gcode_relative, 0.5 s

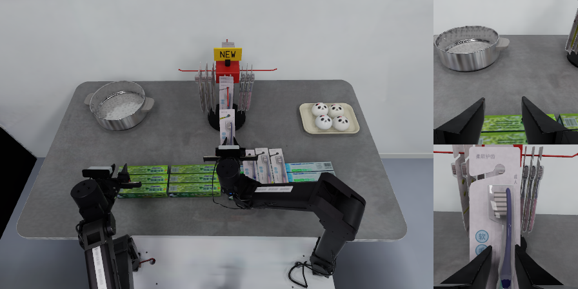R 350 -16 197, 99 1 -11, 1 -100 1, 21. L 236 329 208, 94 0 -35, 1 -100 0, 33. Camera -153 3 918, 56 3 -83, 2 -100 -2

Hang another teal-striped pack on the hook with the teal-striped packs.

T1 G91 G1 X13.5 Y2.0 Z3.9 A0.2 B-3.0 C-0.2 S0.0
T2 G91 G1 X0.0 Y0.0 Z0.0 A0.0 B0.0 C0.0 S33.9
